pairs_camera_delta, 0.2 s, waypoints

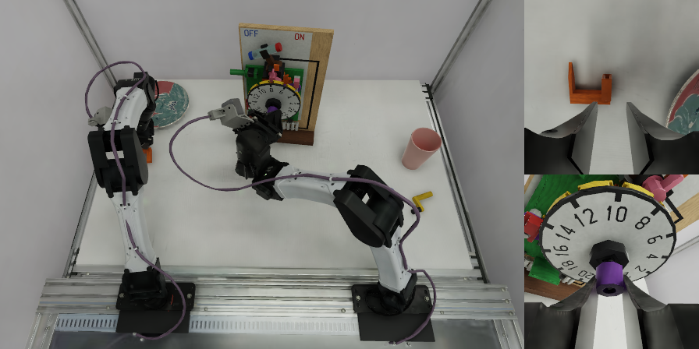R 27 -156 912, 18 -86 47, 69 -23 -68, 26. L -375 -103 1105, -50 44 75, -15 -89 42, 32. Camera 962, -1 -50 -87

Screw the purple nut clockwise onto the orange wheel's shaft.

R: position x=+0 y=-5 z=+0 rotation rx=+3.0 ry=-21.4 rz=+8.3 grip=-26 | L: position x=+0 y=+0 z=+1 rotation rx=-0.8 ry=+0.0 rz=+0.1 grip=-1
